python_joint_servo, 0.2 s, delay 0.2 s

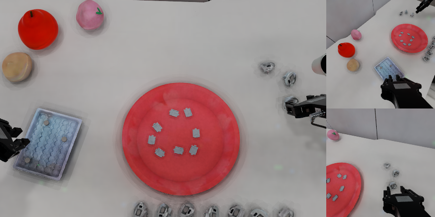R joints 22 91 -118 -88 -141 -55 199, 407 -235 56, 44 16 -88, 31 -95 -1, 41. L joints -22 -51 140 97 86 35 -147, 306 297 120, 24 -29 -93, -77 -64 0, 19. Camera 109 38 780, 36 1 -93, 2 -100 0
right.servo_j([0.383, 1.581, -2.061, -1.534, -2.457, -0.956, 3.468])
right.gripper.move(0.041)
left.servo_j([-0.388, -0.893, 2.441, 1.696, 1.497, 0.604, -2.569])
left.gripper.move(0.019)

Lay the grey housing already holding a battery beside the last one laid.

right.servo_j([0.390, 1.595, -2.064, -1.504, -2.461, -0.947, 3.465])
right.gripper.move(0.042)
left.gripper.move(0.020)
